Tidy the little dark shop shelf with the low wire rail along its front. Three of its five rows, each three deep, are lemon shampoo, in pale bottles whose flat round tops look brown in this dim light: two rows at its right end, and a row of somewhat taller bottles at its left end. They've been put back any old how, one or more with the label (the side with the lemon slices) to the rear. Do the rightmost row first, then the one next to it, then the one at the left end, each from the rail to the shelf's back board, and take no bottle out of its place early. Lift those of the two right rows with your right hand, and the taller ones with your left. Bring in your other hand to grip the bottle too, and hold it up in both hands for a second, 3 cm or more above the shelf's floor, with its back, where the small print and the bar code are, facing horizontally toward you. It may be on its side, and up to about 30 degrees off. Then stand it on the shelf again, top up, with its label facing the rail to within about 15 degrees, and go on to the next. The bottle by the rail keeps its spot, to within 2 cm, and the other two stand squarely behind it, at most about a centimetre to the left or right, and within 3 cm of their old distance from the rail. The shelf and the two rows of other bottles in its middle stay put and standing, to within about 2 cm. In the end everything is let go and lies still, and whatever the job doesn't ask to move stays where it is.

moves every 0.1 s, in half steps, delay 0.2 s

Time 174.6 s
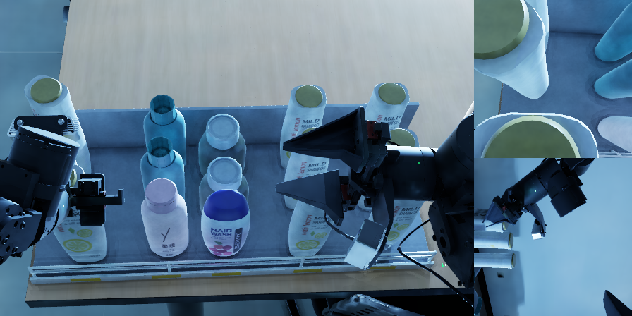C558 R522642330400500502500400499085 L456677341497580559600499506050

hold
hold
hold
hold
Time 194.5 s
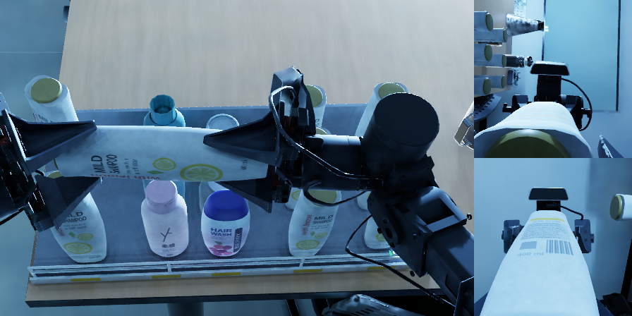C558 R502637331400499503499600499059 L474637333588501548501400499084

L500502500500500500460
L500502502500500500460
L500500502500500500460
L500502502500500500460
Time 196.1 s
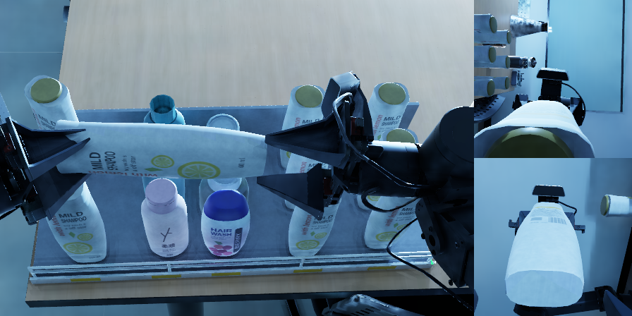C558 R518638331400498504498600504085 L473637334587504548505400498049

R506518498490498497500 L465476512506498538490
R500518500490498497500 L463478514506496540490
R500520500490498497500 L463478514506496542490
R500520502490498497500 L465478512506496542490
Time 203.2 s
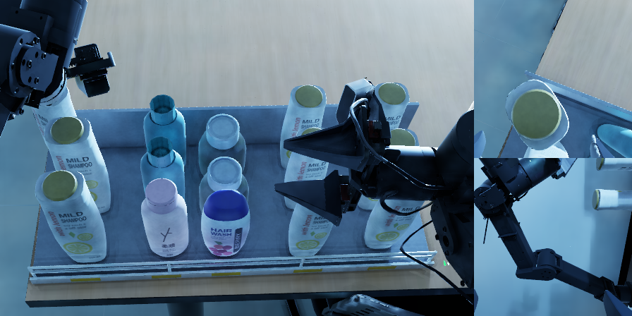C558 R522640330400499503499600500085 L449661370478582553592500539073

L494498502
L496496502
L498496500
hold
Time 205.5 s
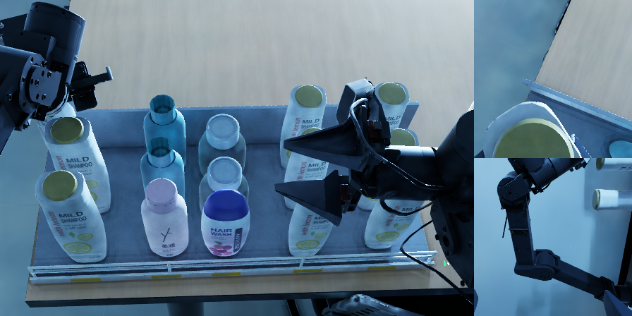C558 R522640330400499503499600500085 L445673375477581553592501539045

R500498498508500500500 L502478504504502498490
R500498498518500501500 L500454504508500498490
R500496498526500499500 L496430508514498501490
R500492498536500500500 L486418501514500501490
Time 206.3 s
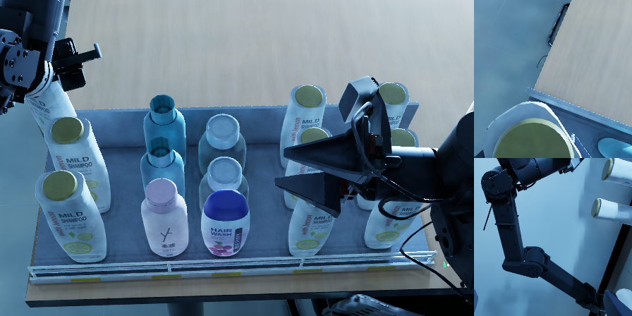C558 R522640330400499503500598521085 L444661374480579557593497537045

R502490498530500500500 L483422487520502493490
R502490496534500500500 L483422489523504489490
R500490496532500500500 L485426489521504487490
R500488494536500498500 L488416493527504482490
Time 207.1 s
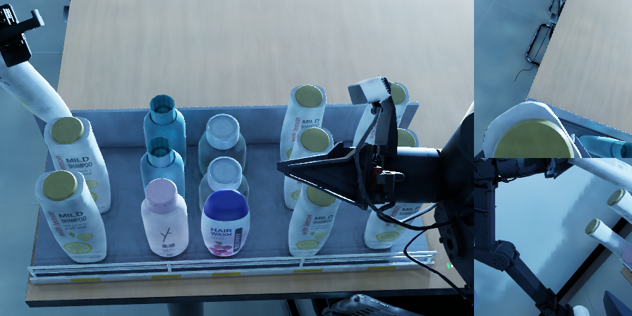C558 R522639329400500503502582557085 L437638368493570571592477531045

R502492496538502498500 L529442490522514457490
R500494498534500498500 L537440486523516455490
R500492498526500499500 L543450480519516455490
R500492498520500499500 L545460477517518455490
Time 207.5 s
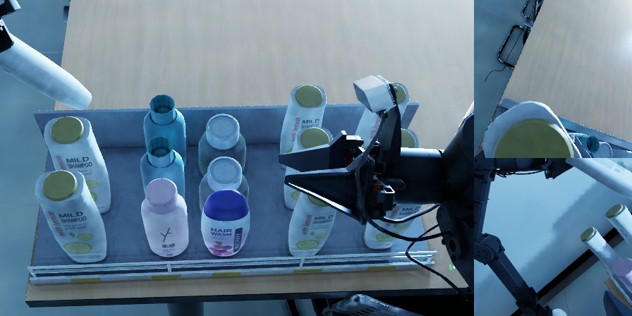C558 R522638328400500504503569572085 L439632365509564576587458525045

R500492498512500501500 L548468473515520455490
R500494498506500500500 L550470471515520453490
R500492498 L552472467513522453490
R500494498 L554474463513522453490
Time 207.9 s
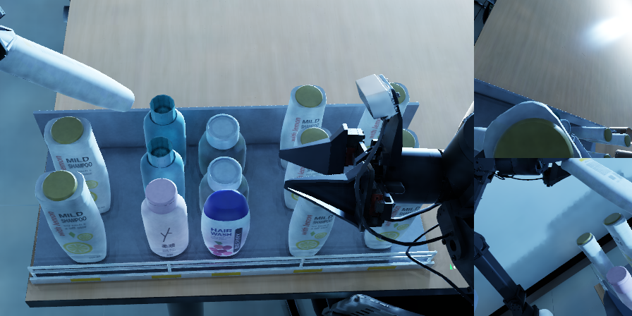C558 R522638328400500504503562579085 L445630359530557576575436518045

R500494498 L554476461513524453490
R500496498 L554478459513524453490
L555482457513524453490
L555486455511524455490
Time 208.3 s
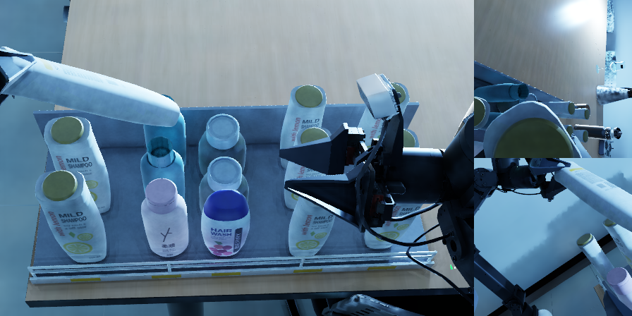C558 R522638328400500504503561579085 L453632352551546573557419511045

L555486455509526454490
L555486453509526454490
L553486453511526457490
L546482459510522461490
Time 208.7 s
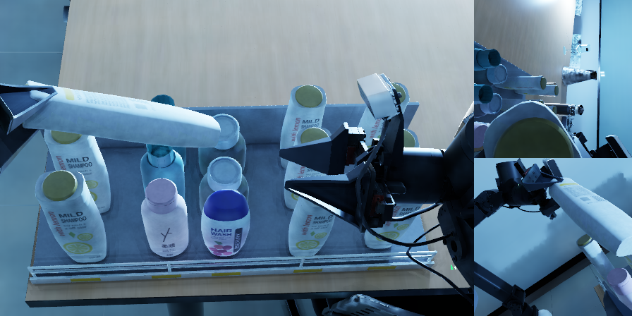C558 R522637328400500504503561579085 L460636344567531567535407507045

L538478466510518469490
L523474479509514480490
L519476481509512482490
L517482481507510484490
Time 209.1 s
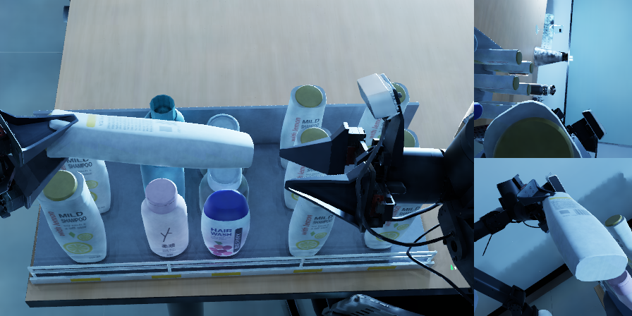C558 R522637328400500504503561579085 L467638338577516561516401504045

L519486479507510484490
L519482481509512486490
L517480483509510486490
L515482485507510488490
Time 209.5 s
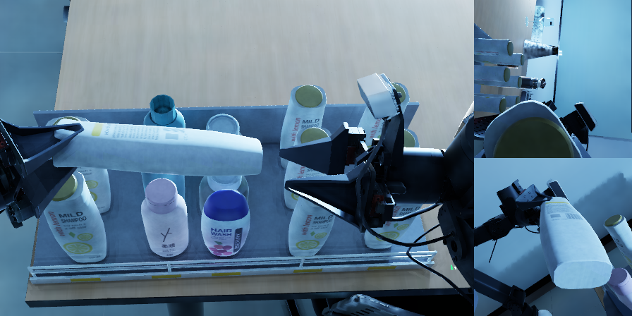C558 R522637328400500504503561579085 L469639336580509559509400504045

L515484485507508488490
L513484485507508488490
L509482488506506492490
L506478492508506496490
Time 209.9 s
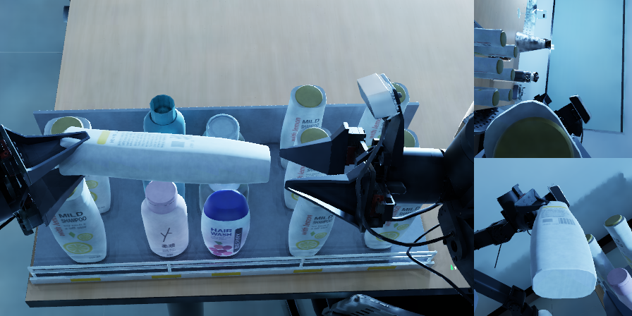C558 R522637328400500504503561579085 L471640334582505557503400504045

L504480494508504496490
L504480496506504496490
L504480496506504498490
L504482496506504498490
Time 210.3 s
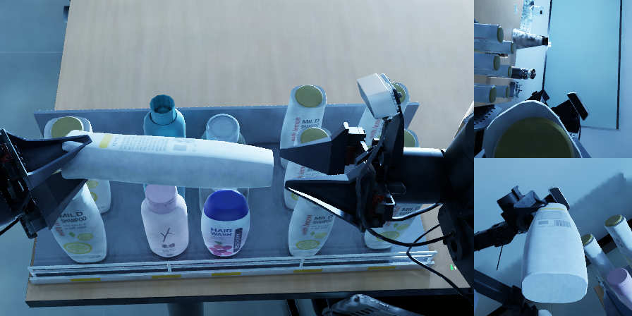C558 R522637328400500504503561579085 L472640333583503556501400504045

L504484496506502498490
L502490498
L500494500
hold
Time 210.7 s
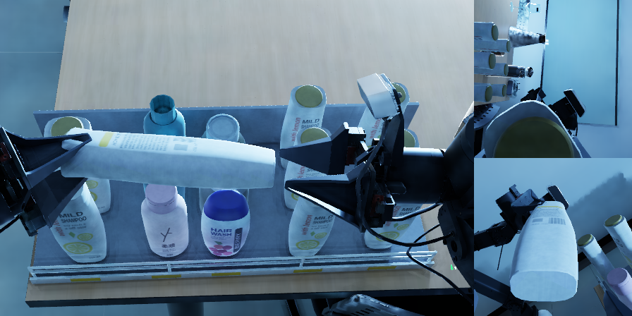C558 R522637328400500504503561579085 L472638332584501555501400502045

hold
R490500499
R478500501500502500500
R454500501
R438500502500504502500
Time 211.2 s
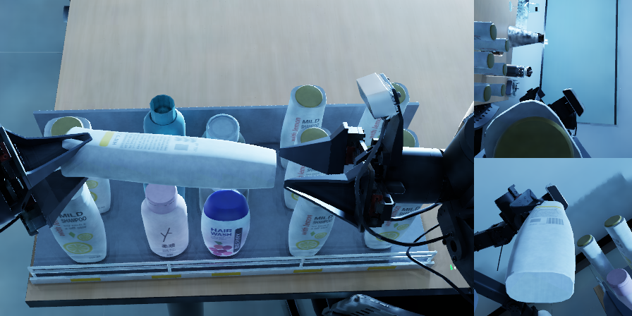C558 R521637328400500504503561579085 L472638332584501555500400501045

R430502506
R431504508
R447500509
R464502506
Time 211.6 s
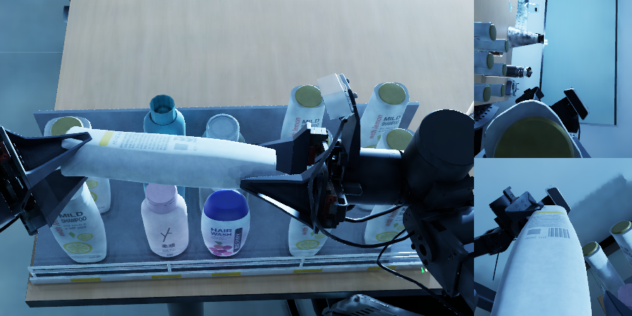C558 R510637328400499505504561579085 L472637332584501555500400501045

R482504505498500500460
R494504504498500500460
R498504502500500500460
R498502502500500500460
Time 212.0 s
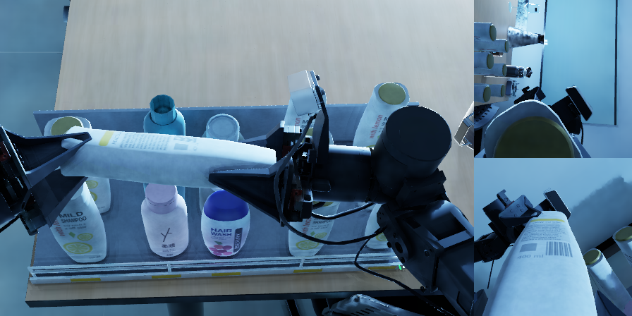C558 R504637328400499506504561580066 L472637332583501555500400501045

R498502502500500500460
R498502502500500500460
L500512500500502500540
L500524500500502500540
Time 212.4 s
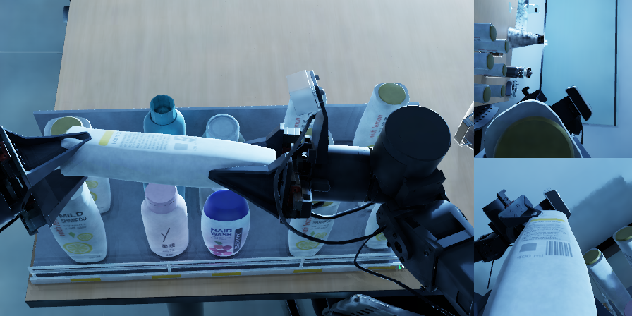C558 R504637329400499506504561579059 L472637332583501555500400501045

R500502500532500500490 L502528498500502500535
R500494498566500498490 L504540500494502502515
R500484496606500496490 L504536504492502504500
R500482496628500495490 L506530504492504504500
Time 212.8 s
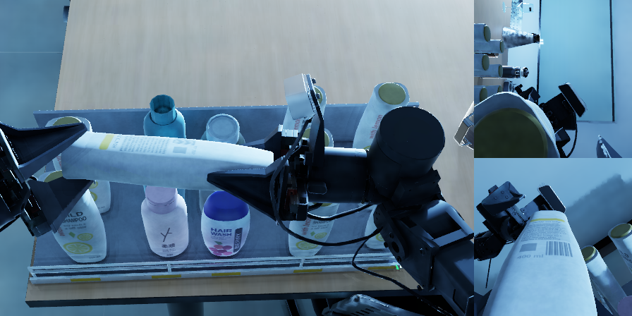C558 R503639329400501506505559580059 L472637332584498555499400497082

R502482496641500494490 L508528506492506504500
R502482496643500494490 L508526506492506504500
R502482494643500494490 L508526506492508504500
R502482494643500494490 L510524505492508504500
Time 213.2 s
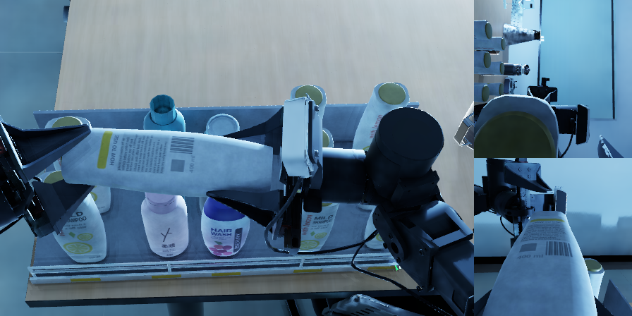C558 R503640329400501506506486599059 L473638332585498553499400497084

R502484494643500494490 L510524505494506504500
R502484494643500494490 L508522504494506504500
R502482492626500495490 L504518504492504504500
R500482492612500496490 L504514502492502504500
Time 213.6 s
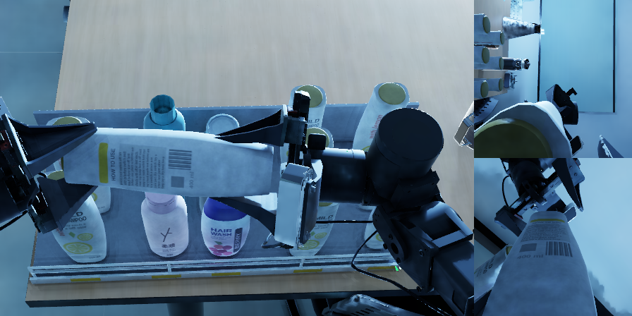C558 R503641329400502506502417556059 L474638333587498549499400497084

R500482494570500500490 L502520504492500504460
R502482494536500502490 L502524504492500504460
R502486496512500503490 L502522502494502504460
R502496498 L500518502496500504460
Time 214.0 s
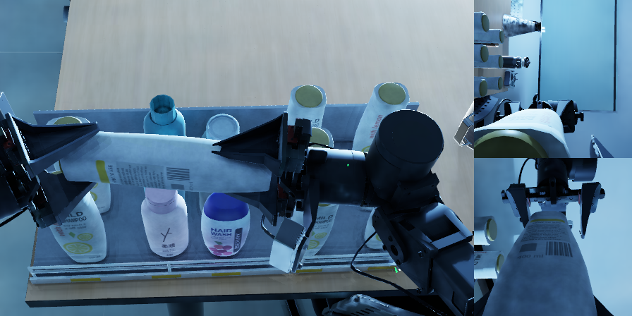C558 R503640329400501507499400503059 L475637333588499548500400498063

L502516500496500504460
L502516500496502504460
L500516502496500502460
L500508500
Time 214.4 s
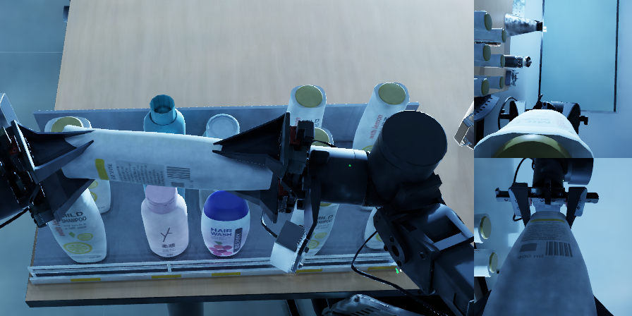C558 R503639329400500507500400501059 L475638333588500548500400499048

L500502500
L500498500
L500494500
L500494500
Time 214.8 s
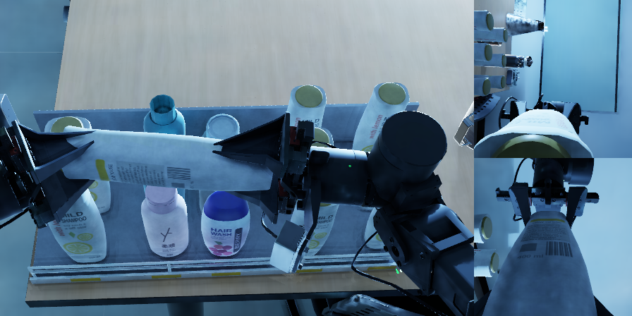C558 R503639329400500507500400501059 L475638333588501548501400500048

hold
hold
hold
hold
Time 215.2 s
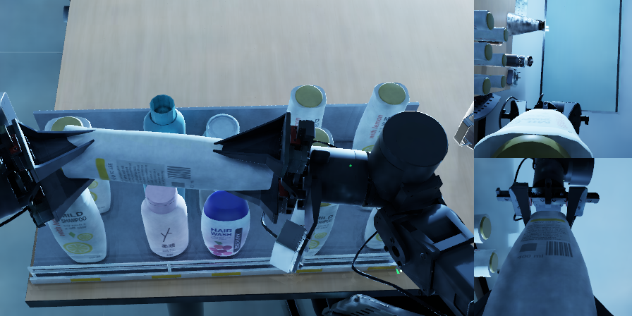C558 R503639329400500507500400501059 L475638333588501548501400500048

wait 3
R500498500 L500508502500500500537
R500496500 L500518502500500500537
R500494500464500502490 L500522502500500500532
R500490502426500506490 L500526500498500500512
R500490504391500508490 L498518500
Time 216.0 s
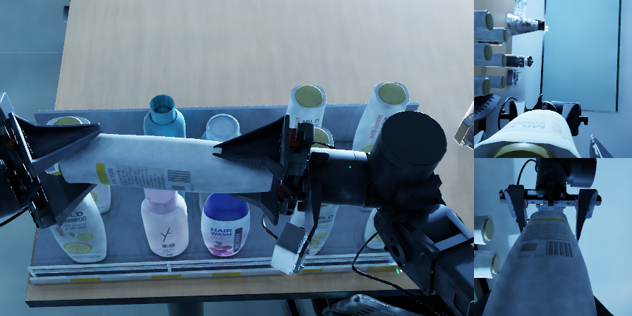C558 R503640328400501506499400504059 L475638333588501548501400500077

R500488502375500511490 L498512500
R500490502365500510490 L496508500500498500500
R502490504363500510490 L496510500
R502490504363500510490 L494508500500496500500
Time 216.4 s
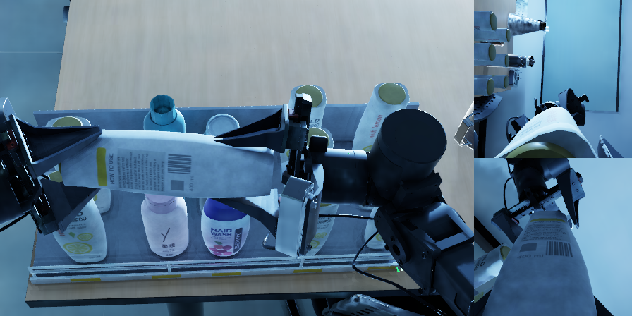C558 R503639328400501505502416553059 L475640333588501548501400500084

R500490502363500510490 L494508502
R500492502363500510490 L492508502500494500500
R500492504363500510490 L492510502
R500490504363500510490 L492508502
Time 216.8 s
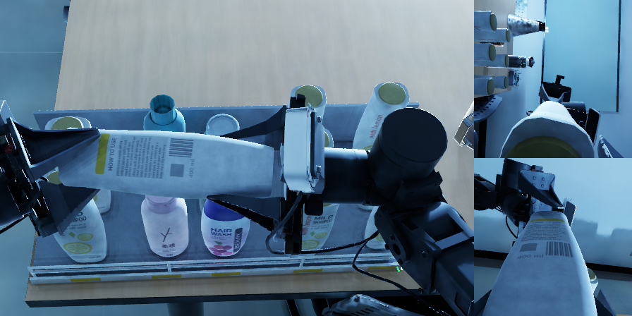C558 R503638328400500504504493600059 L474640332587501549501400499084

R500490504365500510490 L494508502500496500500
R500490504375500509490 L494502500
R500490504383500509490 L496496500
R500490504407502509490 L496496502
